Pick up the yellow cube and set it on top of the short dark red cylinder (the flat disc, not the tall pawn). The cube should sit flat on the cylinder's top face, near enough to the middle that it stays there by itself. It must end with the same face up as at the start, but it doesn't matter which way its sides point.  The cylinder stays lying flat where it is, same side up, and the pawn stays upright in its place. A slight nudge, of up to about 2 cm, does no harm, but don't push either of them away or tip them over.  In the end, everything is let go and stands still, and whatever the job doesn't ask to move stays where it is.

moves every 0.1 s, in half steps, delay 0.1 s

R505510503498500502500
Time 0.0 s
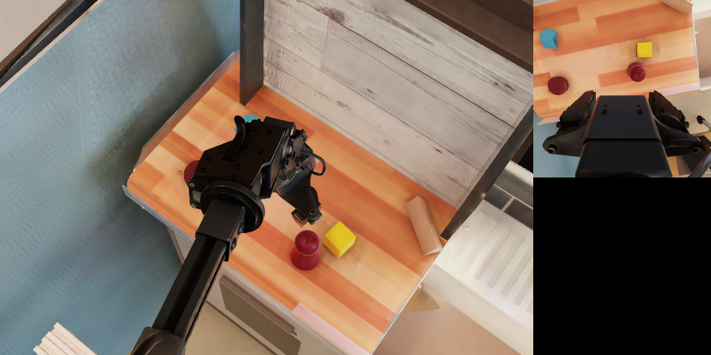C566 R508666314514598514435498576056

R513524504496498501500
R526546510493498505500
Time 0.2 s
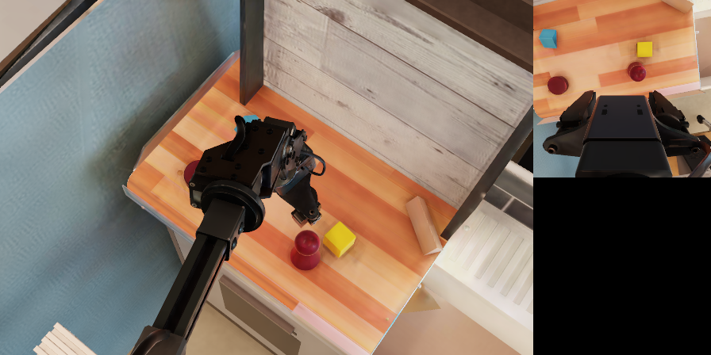C566 R508667314513598513435499576056

R535560516491498508500
R543570515489500508500
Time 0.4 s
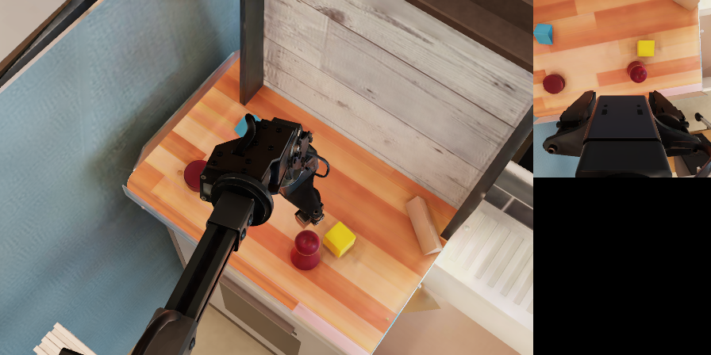C566 R510673316509599510433499574056

R545570513491498506500
R546570508491498506500
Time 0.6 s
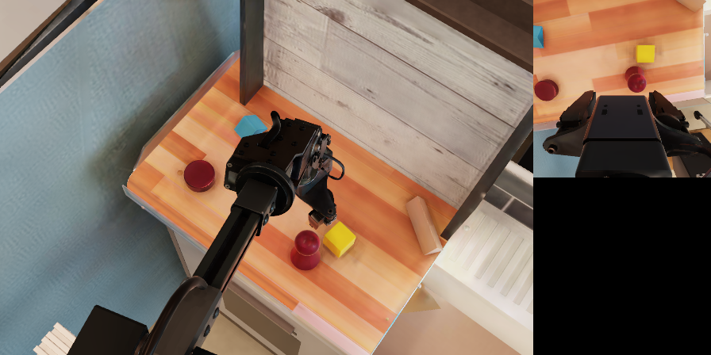C566 R514679317507600506432500574056

R545568504493500505500
R542568499493500505500
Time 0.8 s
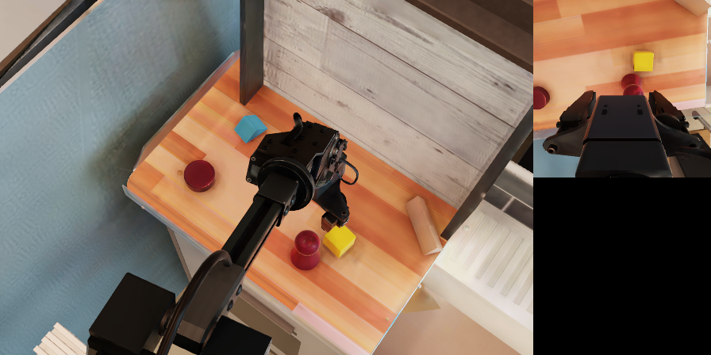C566 R517686318504600503432500573056

R537560494495500505500
R531546493496500503500
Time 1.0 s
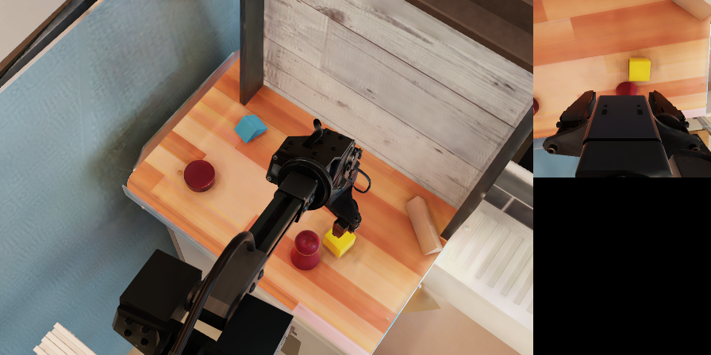C566 R520690318502600501431501573056

R525536494498500502500
R519532495
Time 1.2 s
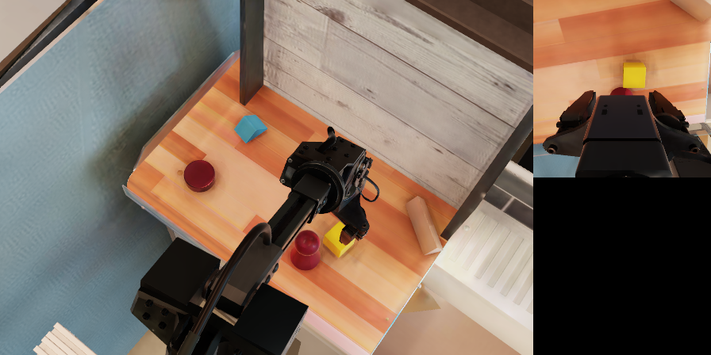C566 R522695317500600500431500573056

R517528493498500500500
R515524493
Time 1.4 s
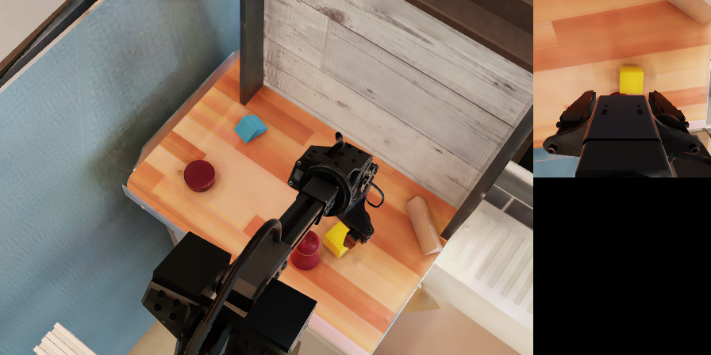C566 R523697317500600499431500573056

R513520494
R511518494
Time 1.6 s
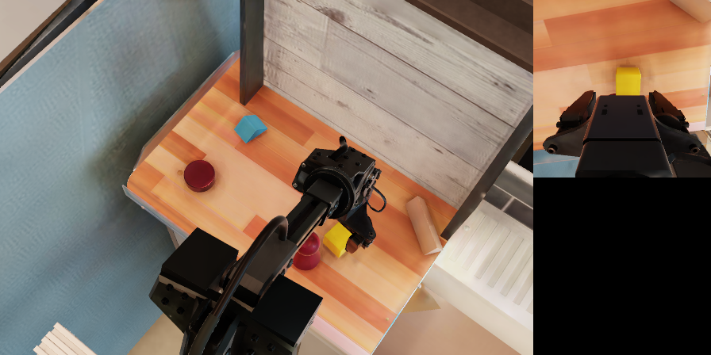C566 R524699316499600498431501573056

R510518496
R509518494498498500500
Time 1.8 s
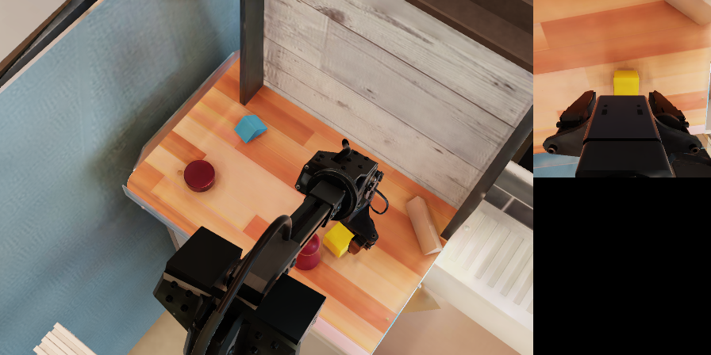C566 R525700316500600499432501573056

R507518493
R507512493
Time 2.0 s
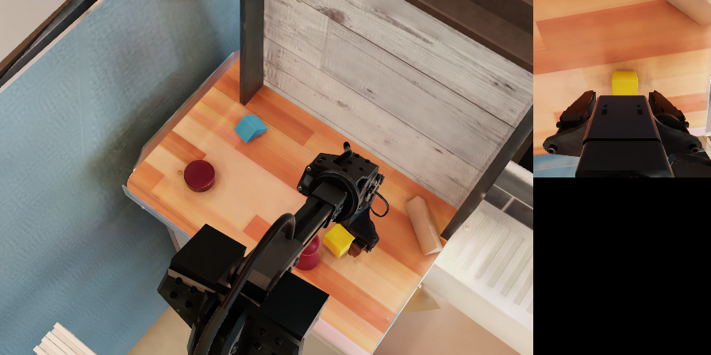C566 R525702316499600497431501573056

R506506497
R506504499
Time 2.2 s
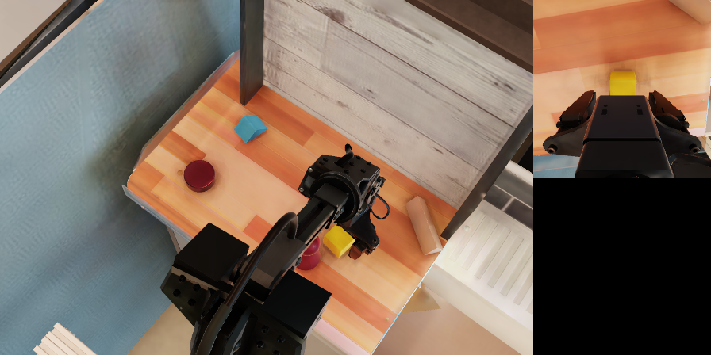C566 R525702315499600497431501573056

R504504499
R504502499
R504502499
R504504497
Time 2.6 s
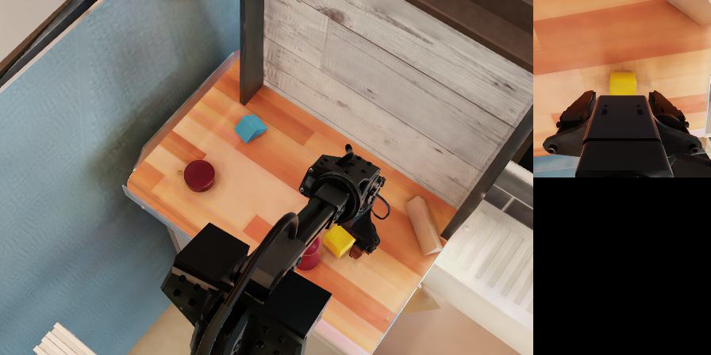C566 R525702316499600498431501573056

R504504497
R504502499
R504502499
R504502499
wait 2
R502516498
R502524500
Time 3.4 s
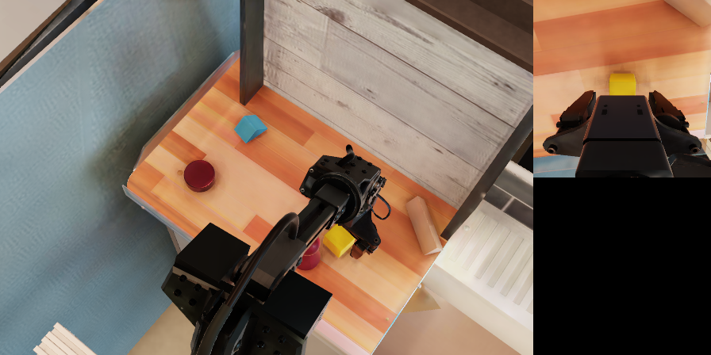C566 R526703316500600499431501572056

R502522498
R502518500
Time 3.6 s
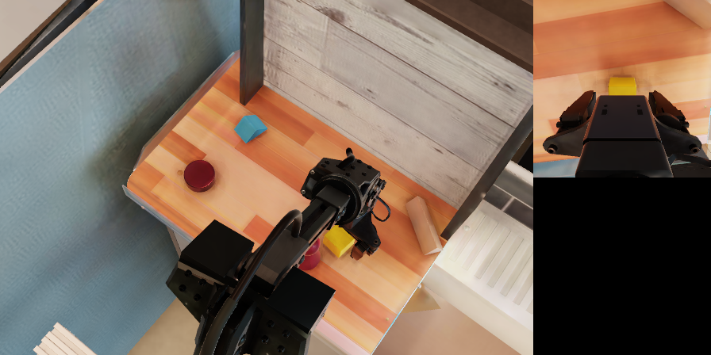C566 R526705316499600499431501572056

R502516500
R500518498
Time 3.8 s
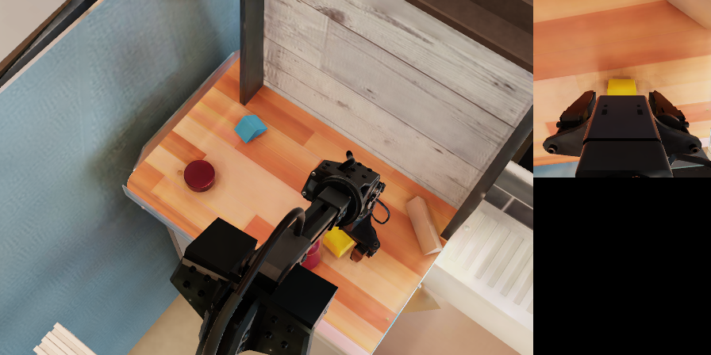C566 R526707316499600498431501572056

R500516500
R500514500
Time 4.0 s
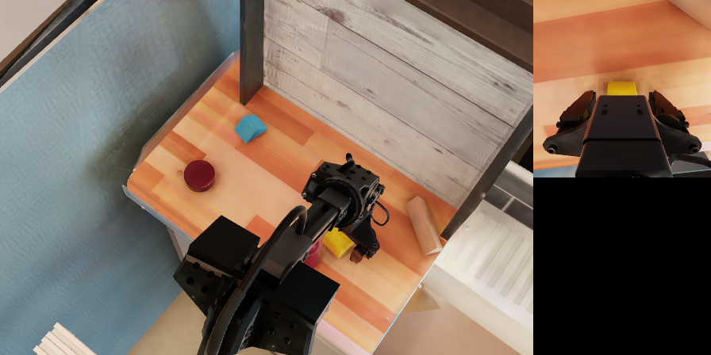C566 R526708316499600498431501573056

R500514500
R500510500
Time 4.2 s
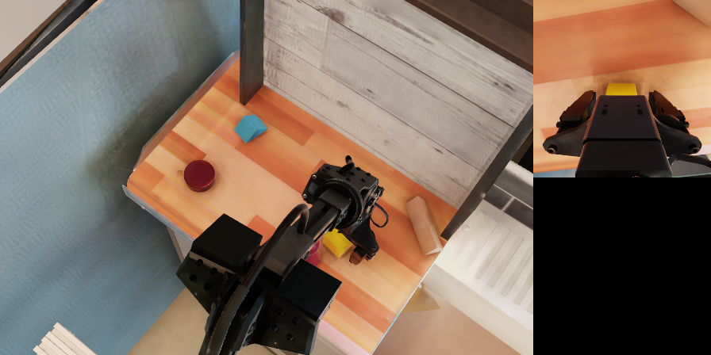C566 R526709316499600498431501573056

R500504500500500500460
R500502500500500500460
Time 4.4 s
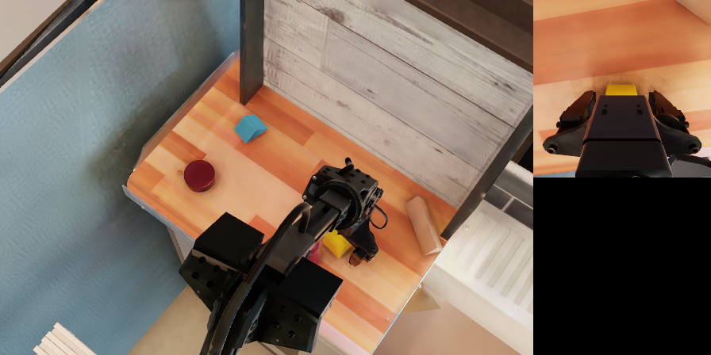C566 R526710316499600498431501573043

R500500500502500500460
R500500498500500500471
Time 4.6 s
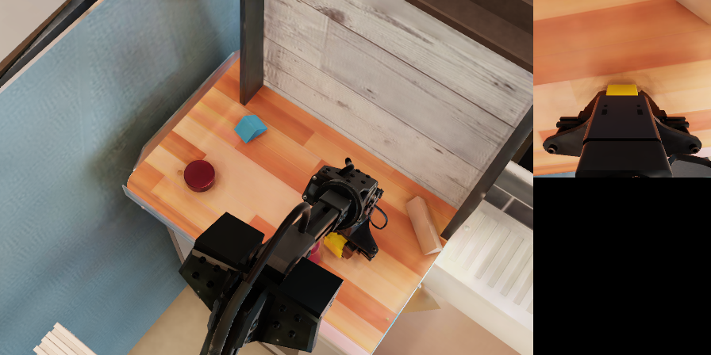C566 R526710316499600498431501572029

R500500500500500500471
R502498502502500500471
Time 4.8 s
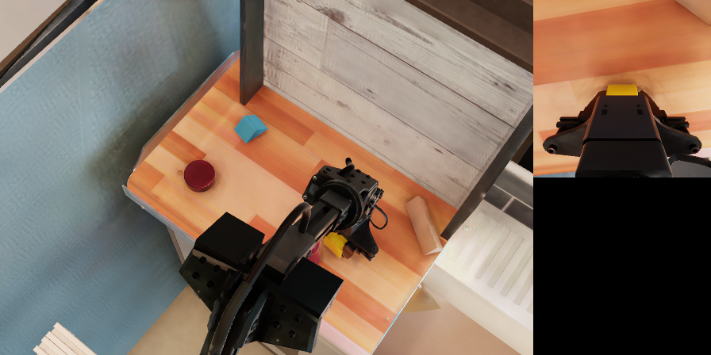C566 R526710316499600498431501572029

hold
hold
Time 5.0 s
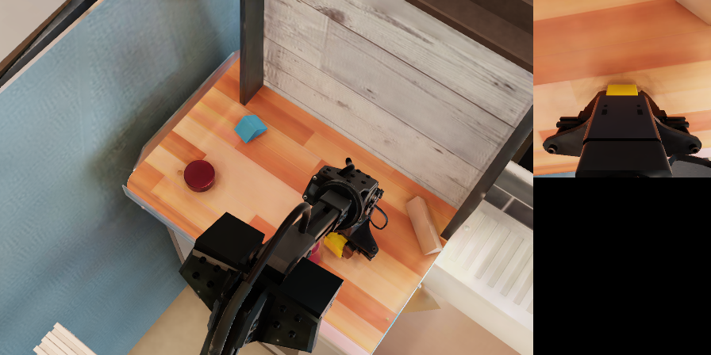C566 R526710316499600498431500572029

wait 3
R494478515
R489454530
R473452541
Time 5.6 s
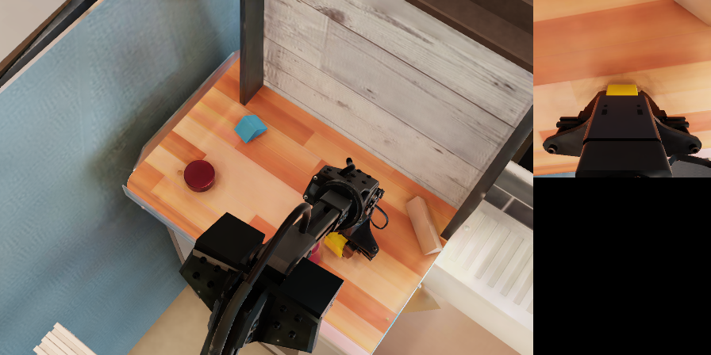C566 R526708317498600498432501573029

R460452552
R442464551
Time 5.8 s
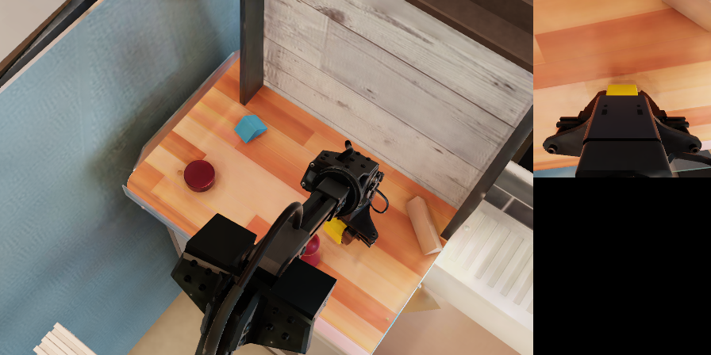C566 R523704322499600499433500574029

R433472548
R431476546498498498490
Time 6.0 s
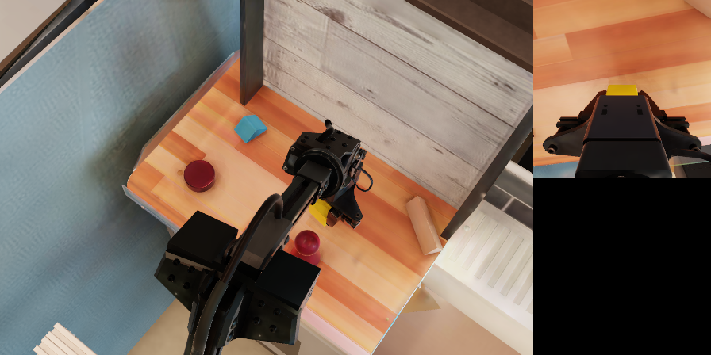C566 R518701326499600499433500574029

R430480542
R426486539
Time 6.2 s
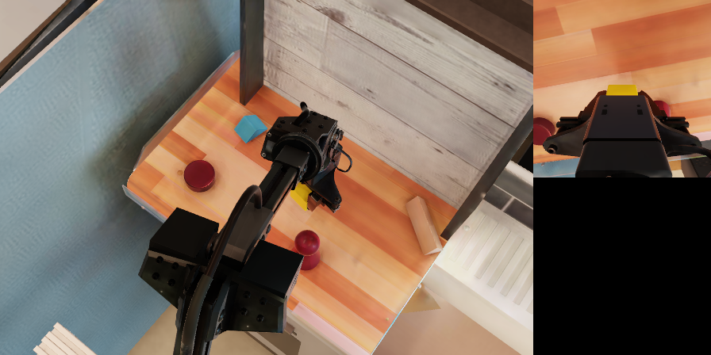C566 R512699331499600499434500575029

R425488535
R424492531
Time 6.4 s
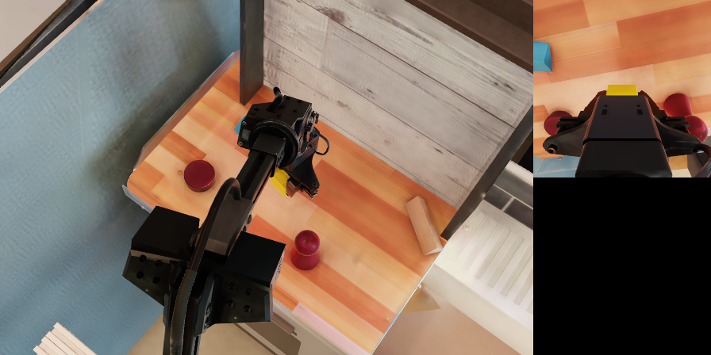C566 R507698334499600500434499575029

R422496528
R423502521
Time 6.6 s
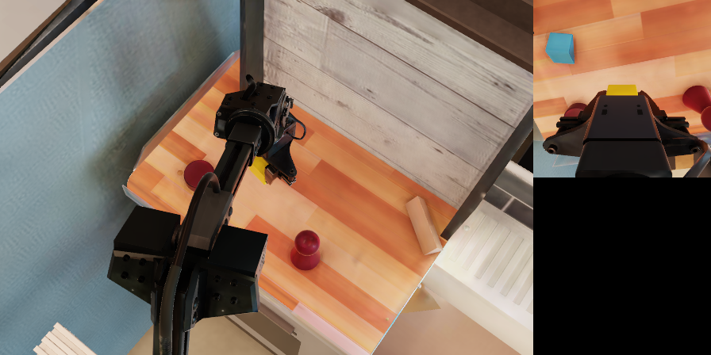C566 R499697338499600501434498575029

R423508515496496499490
R446506507
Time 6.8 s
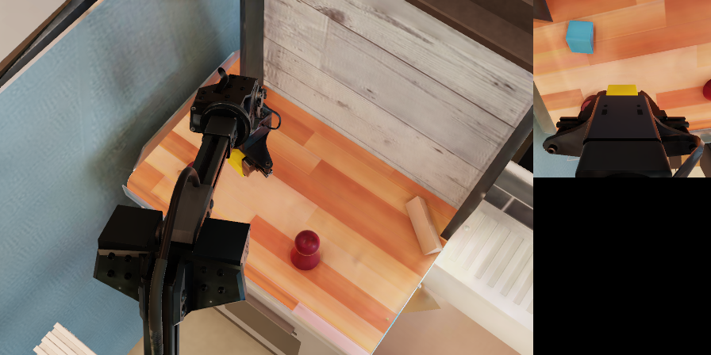C566 R492697340499600501434498576029

R458510501496496499490
R461512499
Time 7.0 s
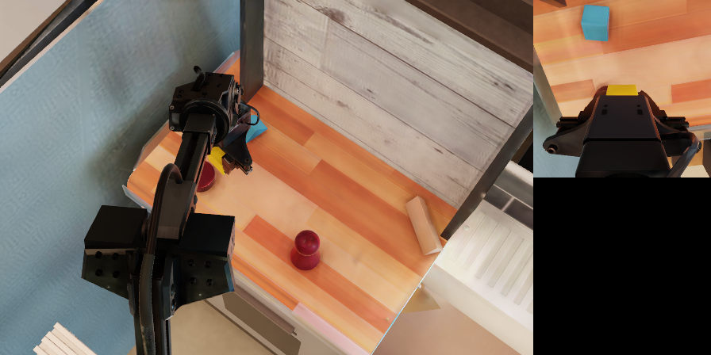C566 R488698340498600501433498575029

R465514498
R467512500
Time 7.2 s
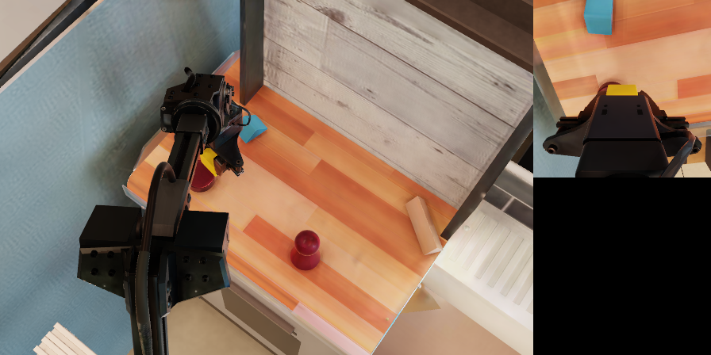C566 R485699340498600499434499575029

R476510500
R485512496
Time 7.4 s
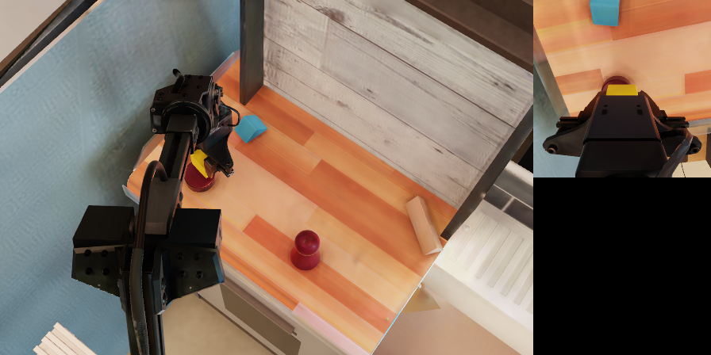C566 R483700340498600499434500575029

R489512496
R489514494
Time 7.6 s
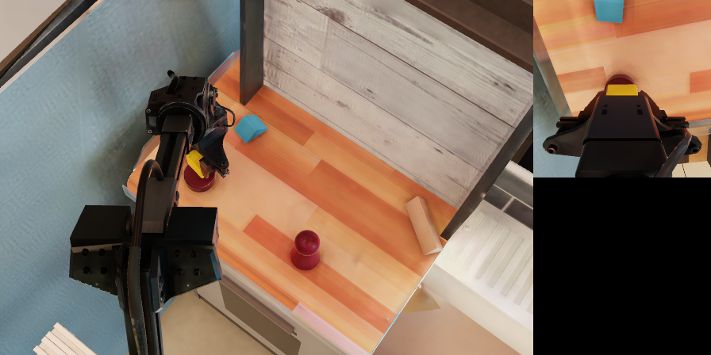C566 R481701341498600500434499575029

R488514492
R488516492
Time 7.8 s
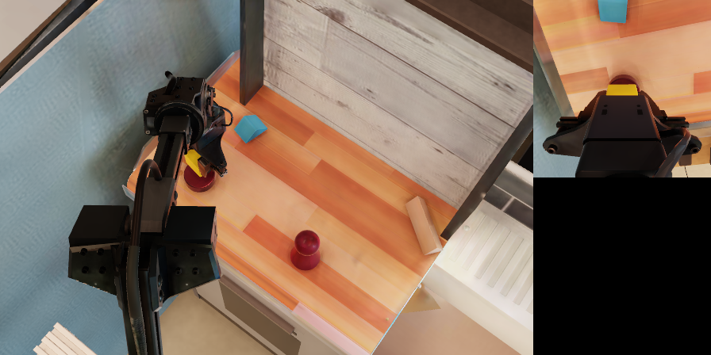C566 R481701341498600501434498575029

R490514492
R493508493
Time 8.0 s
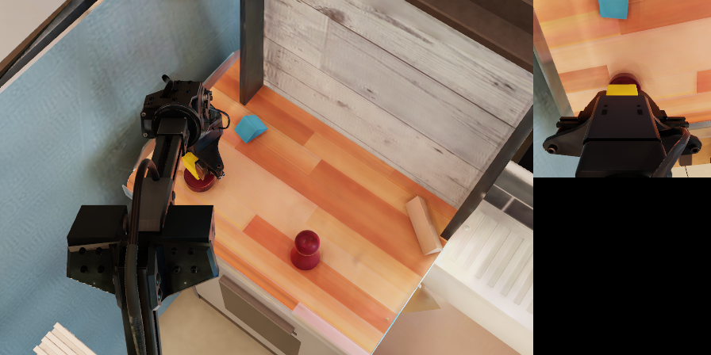C566 R480703340498600500434499575029

R495504495
R497504494
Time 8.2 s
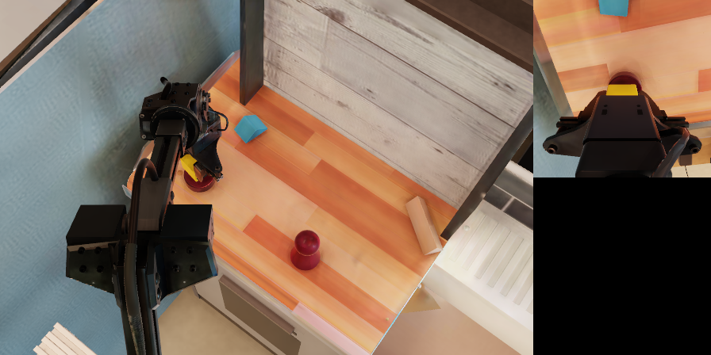C566 R480703340498600500434499575029

R497504496
R499504496
R497504494
R497504494
R499504496
R499502496
R497504496
R497502496
R499502496
R497504496
R497512496
R497518496
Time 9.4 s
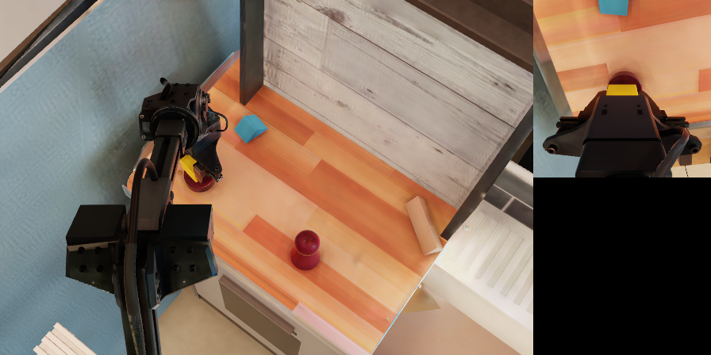C566 R480703340498600500434499575029

R499520494
R497516494
